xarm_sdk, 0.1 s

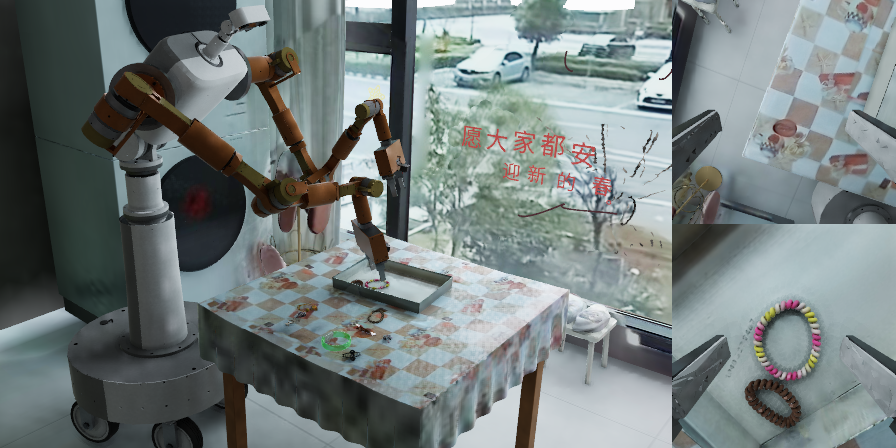R 470 127 47, 19 16 -97, 62 -79 0, 71. L 439 454 204, 29 -1 -96, -1 -100 1, 84. Camera 999 -1677 881, -32 88 -34, 94 34 0
right.set_servo_cartesian([469.6, 127.0, 47.5, -179.8, -14.3, 37.9])
right.set_gripper_position(723)
left.set_servo_cartesian([438.7, 454.1, 203.7, 179.5, -17.0, -0.7])
left.set_gripper_position(848)

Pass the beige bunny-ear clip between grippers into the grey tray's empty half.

right.set_servo_cartesian([470.4, 126.9, 60.4, -179.8, -14.3, 37.9])
right.set_gripper_position(717)
left.set_servo_cartesian([438.7, 454.2, 203.7, 179.6, -17.0, -0.7])
